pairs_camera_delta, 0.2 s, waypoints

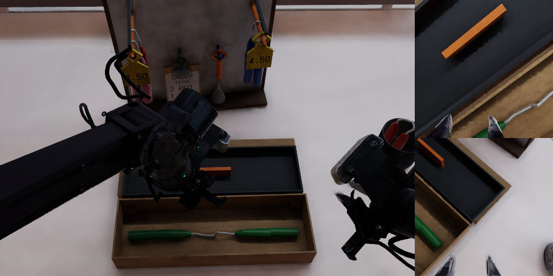R 208 81 627, -40 -13 91, 72 -66 22, 26. L -36 85 719, 14 36 92, 81 49 -32, 26. Camera 721, -1 -58 -82

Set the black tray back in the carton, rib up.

R: position x=+27 y=-23 z=-18 rotation rx=+9.0 ry=-0.8 rz=+16.4 grip=-1 | L: position x=+18 y=-19 z=+12 rotation rx=+4.9 ry=-9.8 rz=-16.3 grip=-1
